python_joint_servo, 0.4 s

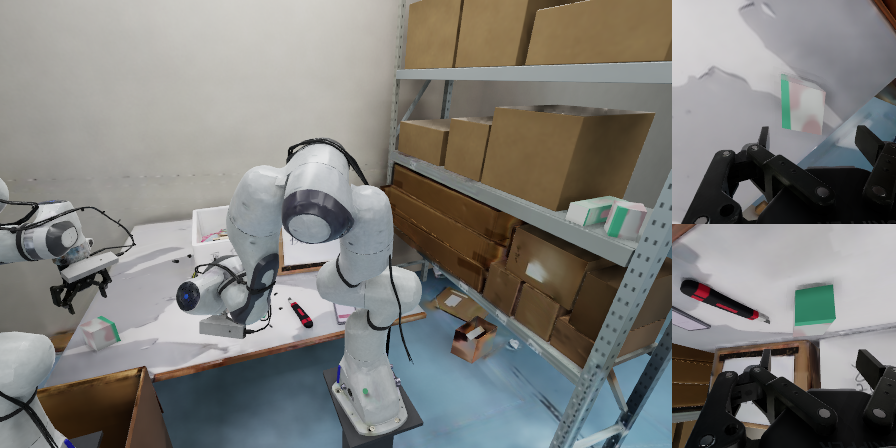R joints -31 -23 97 -151 -45 138 131, 320 -106 126, 66 -41 -63, 50 86 -3, 88. L joints -12 -9 10 -149 3 139 -49, 423 371 153, -1 0 -100, -68 73 1, 88. Camera -607 -98 808, 86 -29 -41, -32 -95 0
right.servo_j([-0.549, -0.398, 1.685, -2.631, -0.794, 2.412, 2.287])
right.gripper.move(0.088)
left.servo_j([-0.208, -0.165, 0.173, -2.608, 0.061, 2.432, -0.850])
left.gripper.move(0.088)

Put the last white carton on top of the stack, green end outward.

right.servo_j([-0.573, -0.386, 1.694, -2.600, -0.783, 2.417, 2.285])
